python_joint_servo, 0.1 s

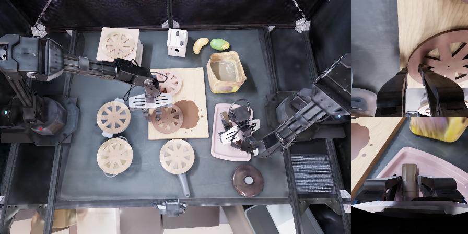R joints 40 11 52 -56 63 152, -10 -215 15, 71 29 -64, 38 -92 0, 24. L joints 10 20 16 -19 57 -77, -7 70 27, -28 -2 -96, 10 -100 -1, 17. Camera -282 -15 874, 32 0 -95, -2 -100 -1
right.servo_j([0.690, 0.192, 0.912, -0.985, 1.095, 2.653])
right.gripper.move(0.024)
left.servo_j([0.167, 0.346, 0.272, -0.333, 0.999, -1.341])
left.gripper.move(0.017)

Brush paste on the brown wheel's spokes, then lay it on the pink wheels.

right.gripper.move(0.000)
left.gripper.move(0.000)
